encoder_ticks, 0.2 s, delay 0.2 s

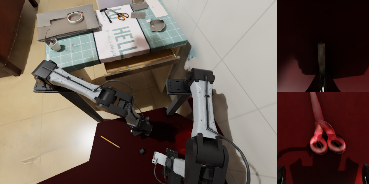R joints 171 177 85 2 0 96, -334 -259 72, -1 -1 -100, 96 -27 -1, 90. L joints -110 194 118 -14 0 -43, -132 -56 13, -1 1 -100, -92 -40 0, 6. Camera -284 -77 957, 43 1 -90, 2 -100 0
3993,4059,3013,2073,2044,3144,90,801,4260,3386,1891,2052,1557,6

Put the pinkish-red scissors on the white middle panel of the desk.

3993,4159,3103,2077,2044,3143,88,801,4260,3386,1891,2052,1557,2
